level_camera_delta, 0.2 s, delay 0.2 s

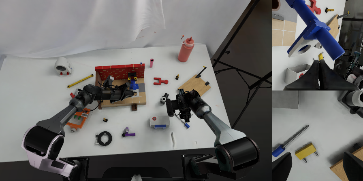R 232 834 289, 9 98 17, -10 -16 98, 73. L -31 758 339, 78 57 26, 54 -82 18, 0. Camera 940, -1 91 42, 100 1 0

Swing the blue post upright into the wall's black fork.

R524526487492465484501
